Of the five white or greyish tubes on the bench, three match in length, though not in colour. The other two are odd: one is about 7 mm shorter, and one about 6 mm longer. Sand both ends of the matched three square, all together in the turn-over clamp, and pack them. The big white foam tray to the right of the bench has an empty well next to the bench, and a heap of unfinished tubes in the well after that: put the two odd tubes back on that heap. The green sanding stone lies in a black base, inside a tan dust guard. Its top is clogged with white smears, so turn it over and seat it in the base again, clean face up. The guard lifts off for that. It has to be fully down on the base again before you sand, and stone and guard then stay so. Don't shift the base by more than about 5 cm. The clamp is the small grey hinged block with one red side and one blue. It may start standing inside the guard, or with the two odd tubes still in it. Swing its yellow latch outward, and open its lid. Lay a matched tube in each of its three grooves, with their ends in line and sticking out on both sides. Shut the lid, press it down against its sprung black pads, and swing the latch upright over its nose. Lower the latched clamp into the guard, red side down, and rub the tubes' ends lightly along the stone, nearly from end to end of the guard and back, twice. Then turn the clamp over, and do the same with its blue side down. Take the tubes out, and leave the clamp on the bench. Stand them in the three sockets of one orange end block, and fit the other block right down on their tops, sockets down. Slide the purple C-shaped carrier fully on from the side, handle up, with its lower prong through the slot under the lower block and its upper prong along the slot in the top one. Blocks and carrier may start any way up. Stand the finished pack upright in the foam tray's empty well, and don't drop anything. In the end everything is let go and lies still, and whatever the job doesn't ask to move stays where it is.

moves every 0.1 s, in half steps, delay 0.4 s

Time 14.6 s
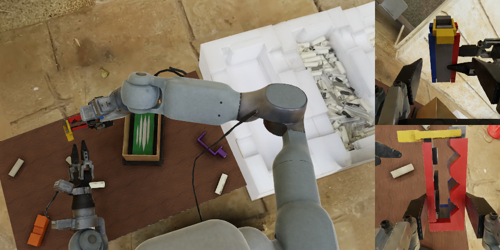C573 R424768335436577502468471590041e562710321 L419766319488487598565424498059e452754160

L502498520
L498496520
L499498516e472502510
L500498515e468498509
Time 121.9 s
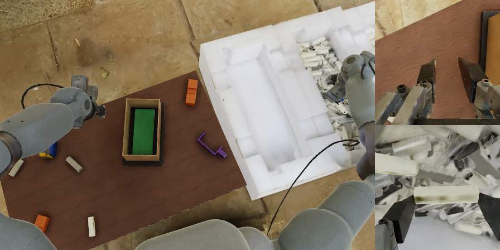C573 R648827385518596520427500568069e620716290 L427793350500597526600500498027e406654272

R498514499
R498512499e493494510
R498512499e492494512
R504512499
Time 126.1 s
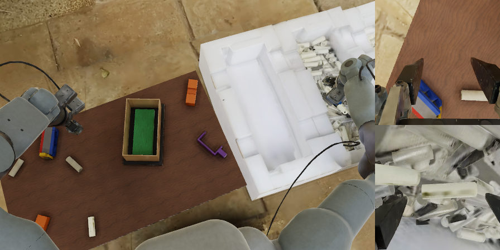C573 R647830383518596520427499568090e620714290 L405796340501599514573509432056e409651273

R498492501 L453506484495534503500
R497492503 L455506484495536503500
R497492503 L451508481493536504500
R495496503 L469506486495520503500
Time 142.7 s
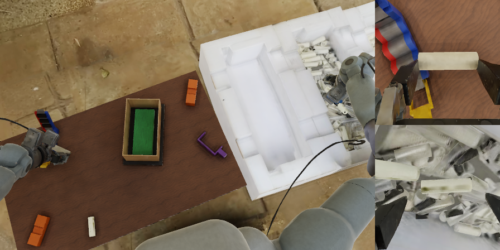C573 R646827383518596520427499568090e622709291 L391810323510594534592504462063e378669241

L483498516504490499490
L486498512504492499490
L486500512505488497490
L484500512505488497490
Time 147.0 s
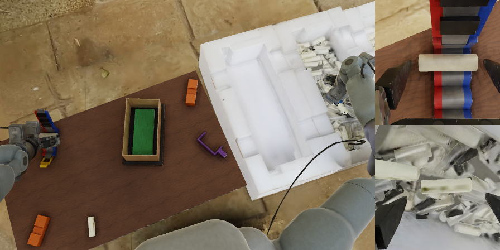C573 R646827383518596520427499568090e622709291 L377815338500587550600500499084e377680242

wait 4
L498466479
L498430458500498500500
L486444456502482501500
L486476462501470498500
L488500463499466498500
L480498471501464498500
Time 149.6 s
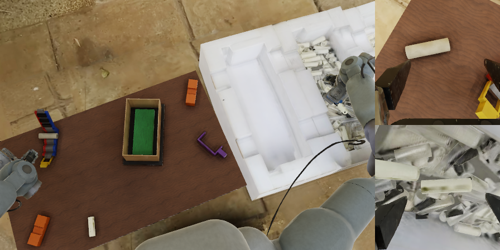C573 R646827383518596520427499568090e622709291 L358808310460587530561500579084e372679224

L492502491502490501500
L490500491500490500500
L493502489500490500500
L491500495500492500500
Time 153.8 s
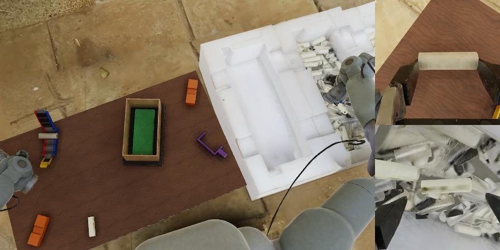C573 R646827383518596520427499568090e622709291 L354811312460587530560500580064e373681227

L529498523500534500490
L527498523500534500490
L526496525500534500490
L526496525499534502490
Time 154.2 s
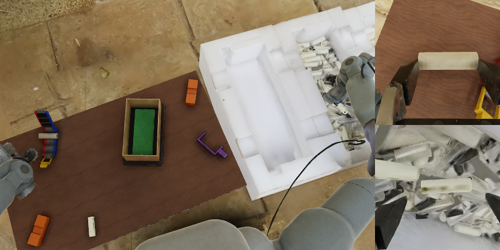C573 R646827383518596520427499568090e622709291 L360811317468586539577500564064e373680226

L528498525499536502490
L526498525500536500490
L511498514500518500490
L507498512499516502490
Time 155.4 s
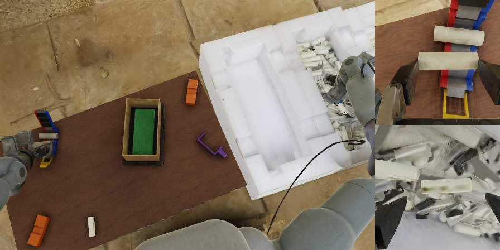C573 R646827383518596520427499568090e622709291 L375810328495586550599500510063e374677231

L506498508499510502490
L502498507499508502490
L501498504
L496498501e498506493
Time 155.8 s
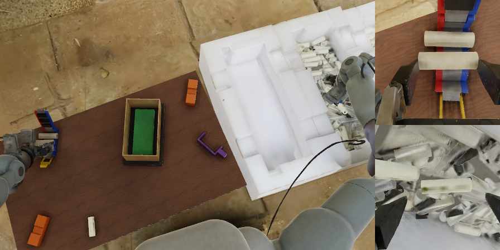C573 R646827383518596520427499568090e622709291 L376810330499586550600500503063e374676232

Le498506493
hold
hold
hold
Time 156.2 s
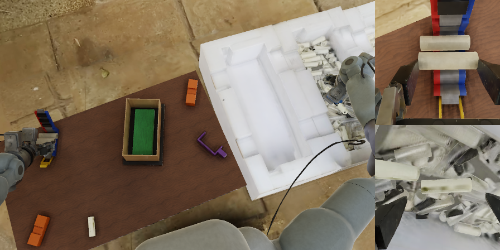C573 R646827383518596520427499568090e622709291 L377810331501587550600500498063e374676233

L498506499
L497510497
L499512498
L500506500
L501508502
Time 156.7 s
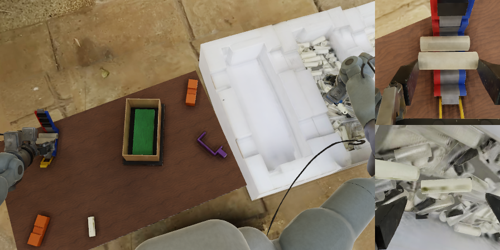C573 R646827383518596520427499568090e622709291 L377810331501586550600500499063e374677232

L501510502
L502510501
L502508501
L503510503
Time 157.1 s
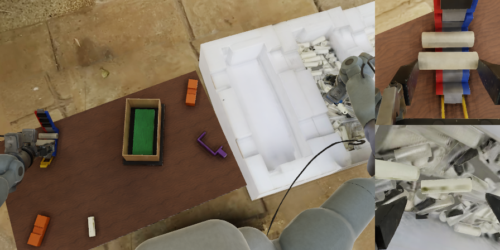C573 R646827383518596520427499568090e622709291 L376812330500587550600501499063e374678233

L503508503
L504508501
L503508503
L504508501
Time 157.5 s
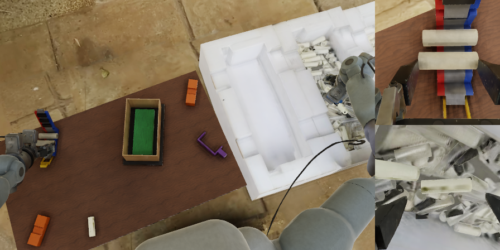C573 R646827383518596520427499568090e622709291 L376814330500587550600501499063e375679234

L501504502
hold
hold
L500500500
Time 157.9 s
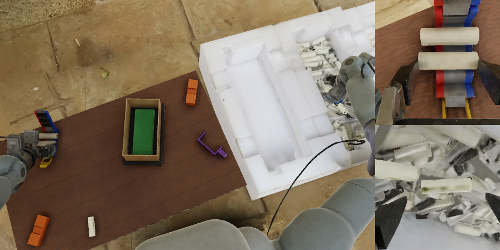C573 R646827383518596520427499568090e622709291 L376815330500586550600501499063e375680235

hold
hold
hold
L502500501
L504500501
L504500501
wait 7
L506500500
L506500500
L506500500
L506500500
L506500500
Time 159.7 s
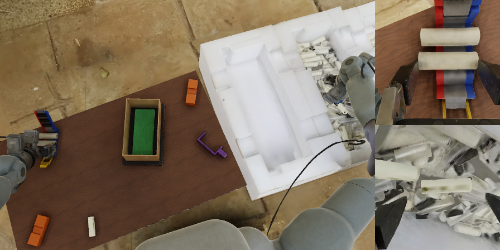C573 R646827383518596520427499568090e622709291 L376816330500586550600501499063e375680235

L504500501
hold
L502500501500500500522
L502500501500500500522
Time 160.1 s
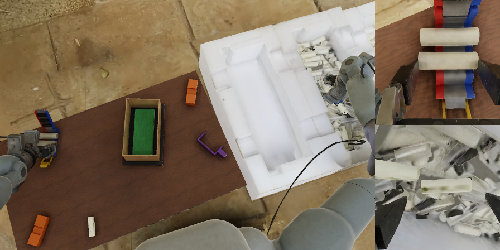C573 R646827383518596520427499568090e622709291 L376816330500586550600501499063e375680235

L502500501500500500519
L496500501500500500506
L496500501
hold
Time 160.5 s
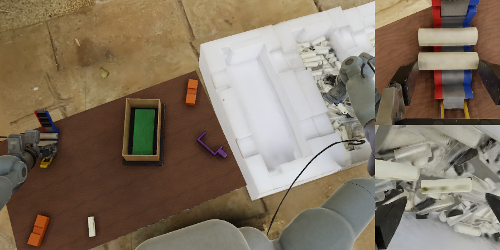C573 R646827383518596520427499568090e622709291 L377816330500586550600500499078e375680235

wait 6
L501462477
L503426455
L517416444502516501500
L538428443502532499500
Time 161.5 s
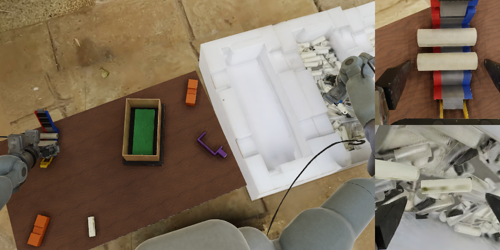C573 R646827383518596520427499568090e622709291 L377816330500586550600500499084e374678232

L541454439501534498500
L541474439501534498500
L528488462501522498500
L524494461501522498500
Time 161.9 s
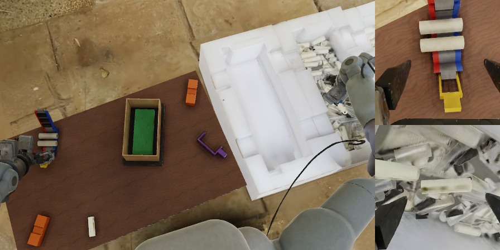C573 R646827383518596520427499568090e622709291 L380802319506587549599501486084e372673219

L532494449502532501500
L522500461500520500500e500512458
L526498462501520498500
L533494453502532499500
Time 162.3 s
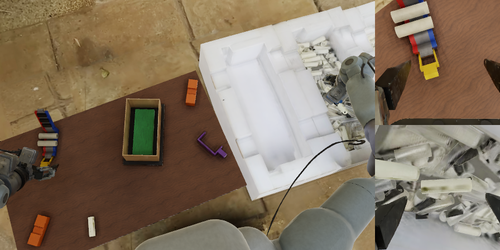C573 R646827383518596520427499568090e622709291 L386799309517587547594501466084e371672207

L524498463501520498500
L525496464500520500500
L533496452502532501500
L525498464501522498500
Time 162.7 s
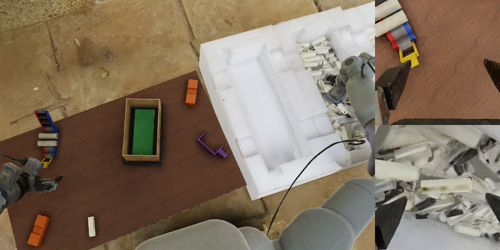C573 R646827383518596520427499568090e622709291 L391799300524587543587501450084e371674200

L524496463501522498500
L531494451502532499500
L525500464501520498500
L526496468501520498500
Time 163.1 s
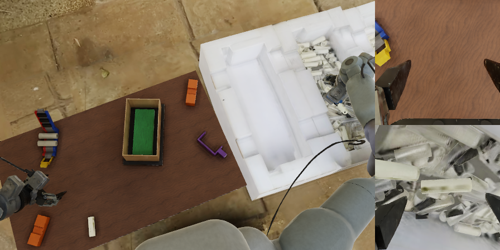C573 R646827383518596520427499568090e622709291 L397800290532587537575500434084e372677191

L533494452502532501500
L525496466502520499500
L528494471502522499500
L530494455502532501500
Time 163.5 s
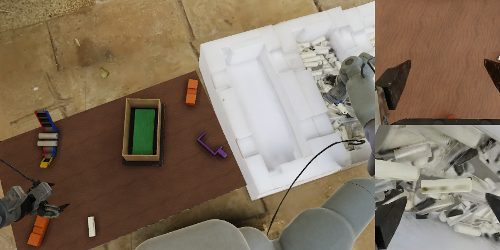C573 R646827383518596520427499568090e622709291 L402799281539587530561500421084e374681184

L524496468502522499500
L526504468501520498500
L528512456500528500500
L527512460501524498500
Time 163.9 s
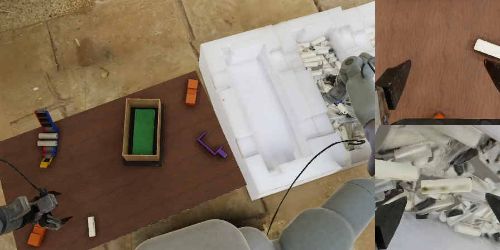C573 R646827383518596520427499568090e622709291 L407799271544587521544500410084e376686179

L521518471501516498500
L516524475500512500500
L513524477498510499500
L511520483500510500500
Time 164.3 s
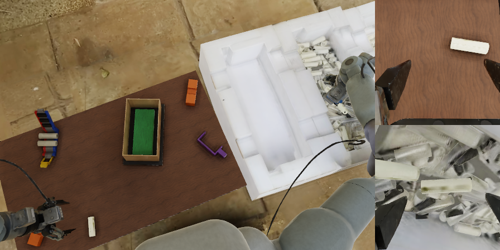C573 R646827383518596520427499568090e622709291 L411800265547587515530500405084e377687177

L507516485500508500500
L506512487
L505510491500504500500
L504510493e494486521
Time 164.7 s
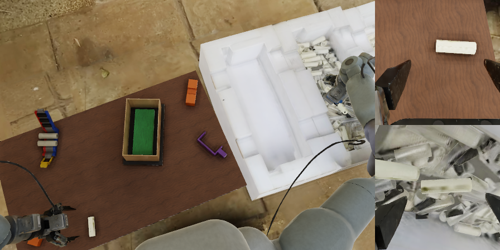C573 R646827383518596520427499568090e622709291 L414805260548587511522500402084e375685179

L504510493500504500500
L504508493500504500500
L503506497
L503504497
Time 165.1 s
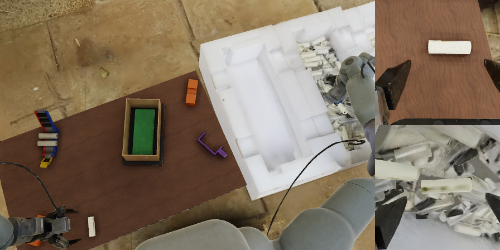C573 R646827383518596520427499568090e622709291 L416807257549587509518500402084e374682183

hold
hold
hold
L512516502501502498500e489472551
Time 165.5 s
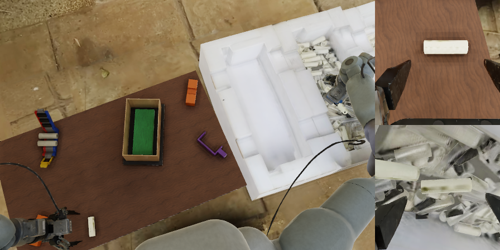C573 R646827383518596520427499568090e622709291 L416808257549587508516500401084e373680186

L520528502e485464579
L517532493
L511520493
L506514500
L508514502
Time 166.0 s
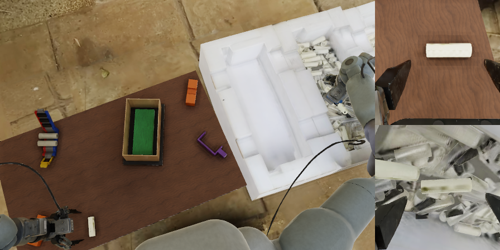C573 R646827383518596520427499568090e622709291 L417810258549586509516501401084e372678190

L510514503
L508512502
L506510502
L506510502
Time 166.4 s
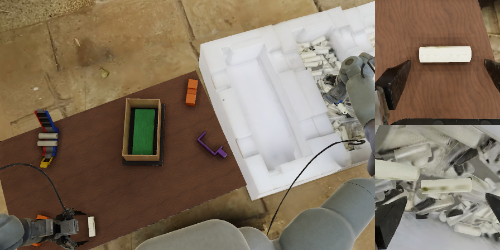C573 R646827383518596520427499568090e622709291 L420815257549587508515500401084e371675200

L507510504
L507508504
L503504503
hold
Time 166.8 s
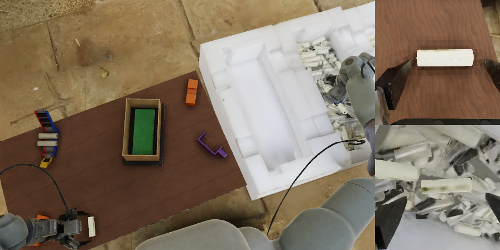C573 R646827383518596520427499568090e622709291 L421817257549587507515500401084e371675204

hold
hold
L501500502500500500460
L499500502500500500460
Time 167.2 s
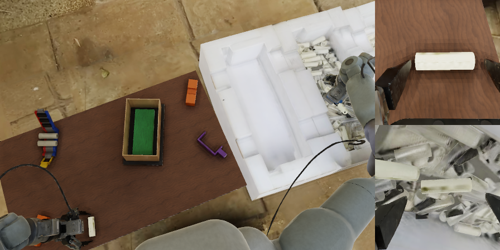C573 R646827383518596520427499568090e622709291 L422818257550587507515500401084e371675207

L499500502500500500460
L500500500500500500460
L500500500500500500460
L500500500500500500460
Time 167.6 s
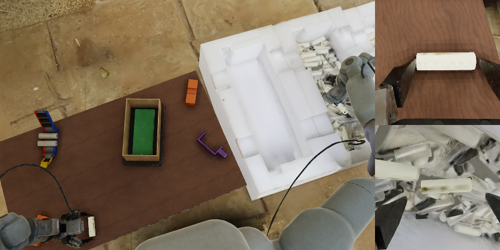C573 R646827383518596520427499568090e622709291 L422818257550587507515500401068e371675207

hold
hold
hold
hold
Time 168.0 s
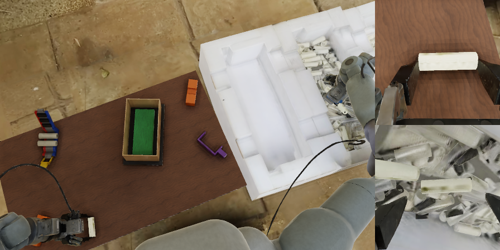C573 R646827383518596520427499568090e622709291 L422818257550587507515500401063e371676202

L496458507499496502490
L490416514499492502490
L484406545501480502490
L476414566501470504490
L467442574502468507490e517548443
L464466577503466505490
L472486544501478504490
L468498538498478506490
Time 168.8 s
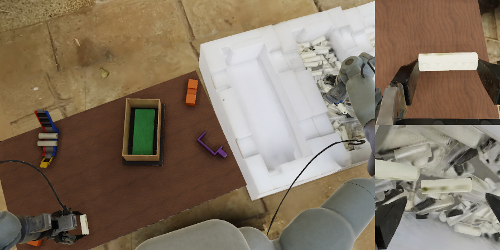C573 R646827383518596520427499568090e622709291 L417803261545589509528496404063e374681185

L466500552499468504490e486452554
L468500536498480506490
L472506529497478503490
L465504548499468504490
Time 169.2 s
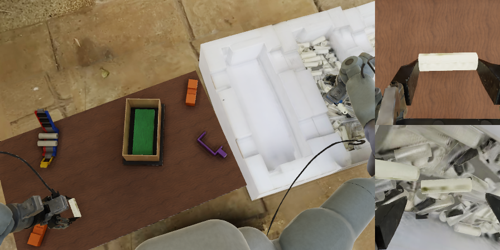C573 R646827383518596520427499568090e622709291 L412799272541589519545498411063e374683182

L468502536499478504490
L471502535499478504490
L462502549501468504490
L472498538501480502490
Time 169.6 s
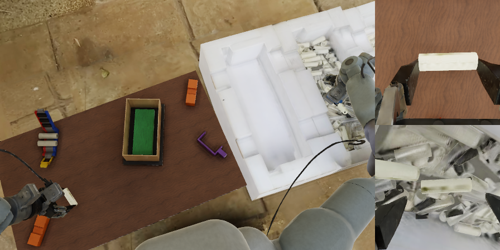C573 R646827383518596520427499568090e622709291 L405799283533591527565499424063e372675192

L473502536500478500490
L464502550502468501490
L472500538501478502490e499502518
L473502536502478501490
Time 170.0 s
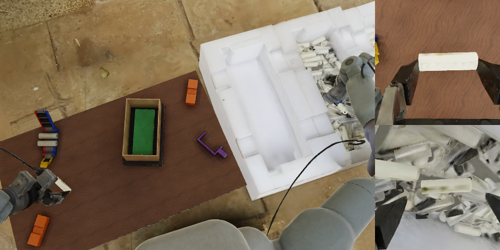C573 R646827383518596520427499568090e622709291 L400799291527591531576501435063e372672197

L464502550504468499490
L471500535501480502490
L472500538502478501490
L464500552504468499490
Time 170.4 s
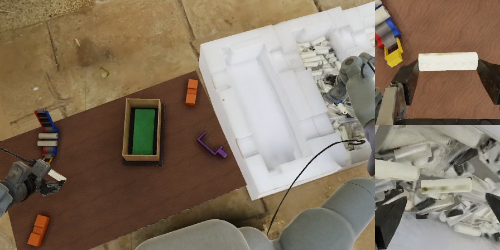C573 R646827383518596520427499568090e622709291 L394799300520591537588501452063e371672203

L472502538504480501490
L473512536504480499490
L468520543505472497490
L472518538504478499490
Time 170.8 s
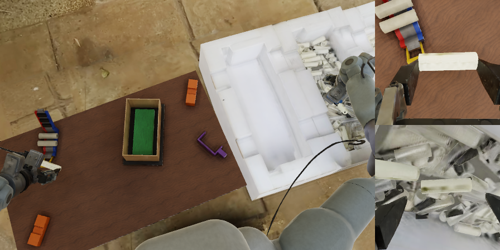C573 R646827383518596520427499568090e622709291 L387799309512590543596502471063e371672208

L479522527504486499490
L482528520502488499490
L485526514500490500490
L488520513502492501490
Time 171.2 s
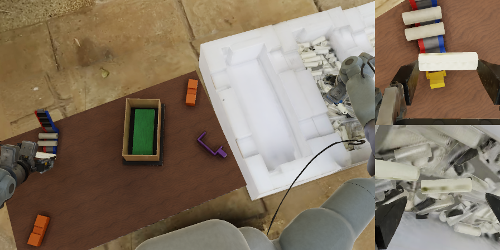C573 R646827383518596520427499568090e622709291 L382801317506588547599501486063e371673215

L490516512502494499490
L492514506500494500490
L493510508
L497508510502498501490
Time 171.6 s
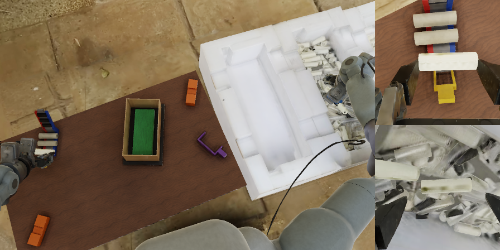C573 R646827383518596520427499568090e622709291 L379805321503587549600501493063e372675220

L494508507502496499490
L494510505
L496508507500496500490
L498504506
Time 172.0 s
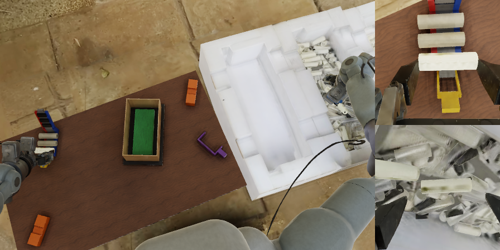C573 R646827383518596520427499568090e622709291 L378808322501587550600501496063e372676223

hold
hold
hold
hold
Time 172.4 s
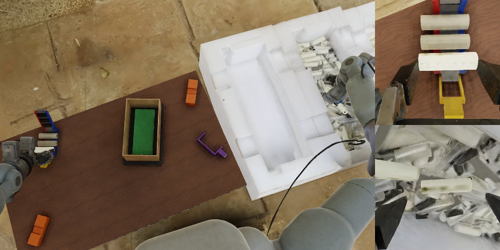C573 R646827383518596520427499568090e622709291 L377810323501586550600500499063e372677224

L500504500
L500510500
L500512500
L498512499
L500512500
L500510500
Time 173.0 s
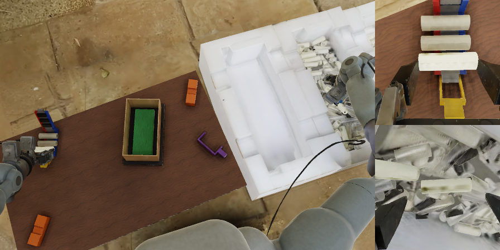C573 R646827383518596520427499568090e622709291 L377811323500586550600500499063e372678225

L502508501
L500508500
L502508499
L501510498
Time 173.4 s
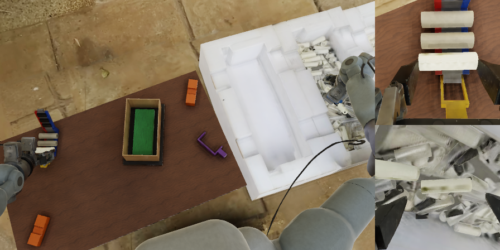C573 R646827383518596520427499568090e622709291 L377813323500586550600500499063e373679226

L502510501
L502508501
L502504501
hold
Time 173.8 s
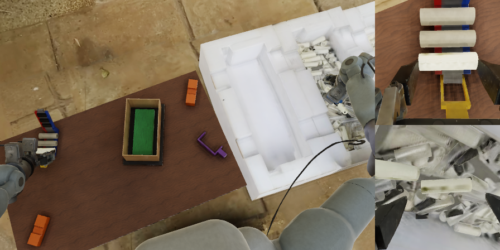C573 R646827383518596520427499568090e622709291 L377814323500586550600500499063e373680227

hold
hold
hold
hold
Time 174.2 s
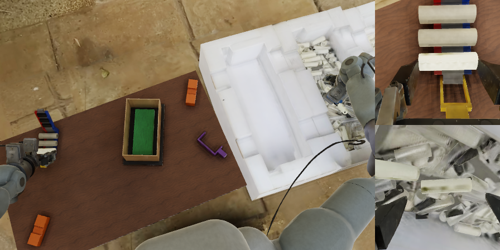C573 R646827383518596520427499568090e622709291 L377815323500586550600500499063e373680228

hold
L500500500500500500523
L500500500500500500523
L500500500500500500520
L500500500500500500506
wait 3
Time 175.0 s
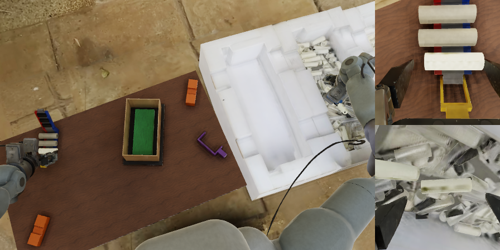C573 R646827383518596520427499568090e622709291 L377815323500586550600500499083e373680228

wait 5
L500500500500500500479
L500500500500500500479
L500500500500500500485
hold
hold
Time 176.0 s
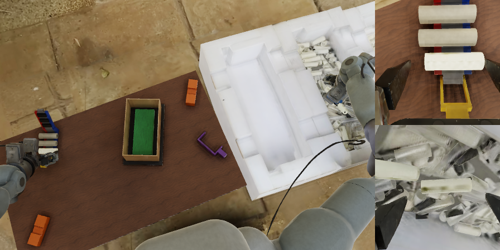C573 R646827383518596520427499568090e622709291 L377815323500586550600500499079e373680228

hold
hold
hold
hold
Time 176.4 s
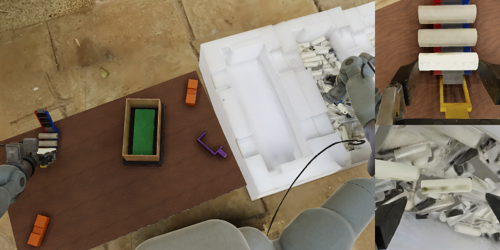C573 R646827383518596520427499568090e622709291 L377815323500586550600500499063e373680228

hold
hold
L500500500500500500515
L500500500500500500515
L500500500500500500511
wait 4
